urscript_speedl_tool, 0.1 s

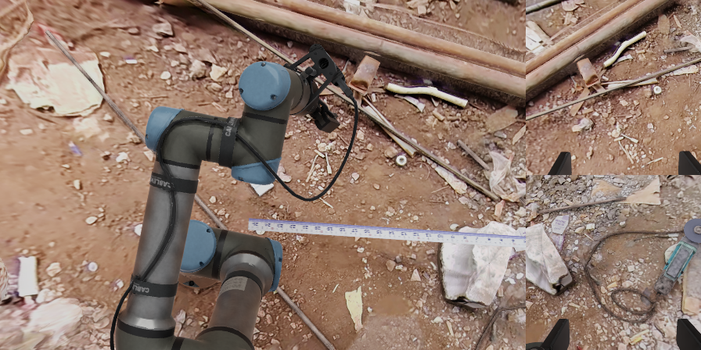R 490 1193 -83, 38 89 24, 54 0 -84, 88. L 114 1181 486, 39 88 28, 57 1 -82, 88. Camera 1608, 0 96 27, 100 0 0

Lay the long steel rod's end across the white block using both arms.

speedl(in_tool([-0.008, -0.043, 0.012, -0.04, -0.01, 0.08]), a=5) # right
rq_move(0) # right
speedl(in_tool([-0.022, -0.051, 0.006, 0.06, -0.02, -0.12]), a=5) # left
rq_move(0) # left
